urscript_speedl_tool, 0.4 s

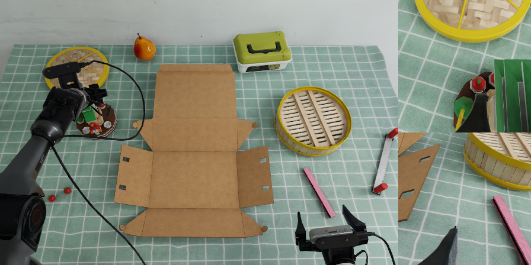R 297 739 172, 1 39 92, 97 -21 8, 100. L -321 700 489, -19 77 61, 96 0 29, 59. Camera 851, 0 88 47, 100 0 0

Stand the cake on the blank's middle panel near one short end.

speedl(in_tool([0.000, 0.000, 0.000, 0.00, 0.00, 0.00]), a=5) # right
rq_move(0) # right
speedl(in_tool([0.000, 0.001, 0.002, -0.01, -0.01, 0.02]), a=5) # left
rq_move(205) # left
